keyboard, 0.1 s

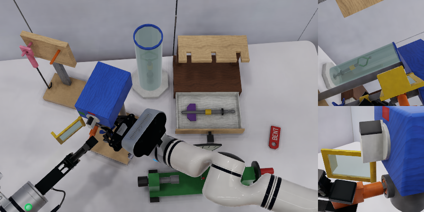R -119 772 280, -74 50 46, 53 -1 85, 16. L -151 713 215, 66 12 74, 31 -94 -13, 32. Camera 914, 0 92 39, 100 0 0

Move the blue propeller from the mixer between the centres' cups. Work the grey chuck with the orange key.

R> x11 L> k2 q1 l4 x11
